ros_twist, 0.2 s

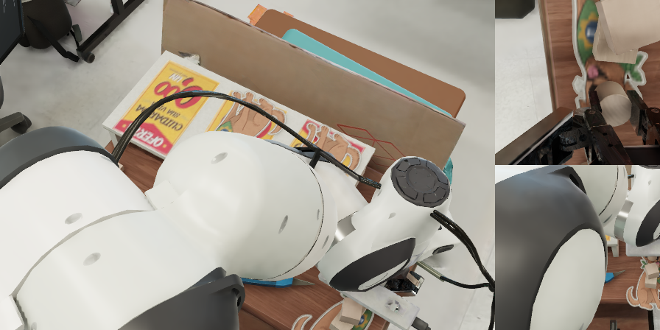R 564 -218 26, 1 0 -100, 0 100 0, 29. Camera 173 -236 962, 43 28 -86, 55 -83 0

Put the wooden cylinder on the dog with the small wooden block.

twist: {linear: {x: -0.002, y: 0.001, z: 0.049}, angular: {x: 0.00, y: 0.00, z: 0.00}}
gripper: {position: 0.000}
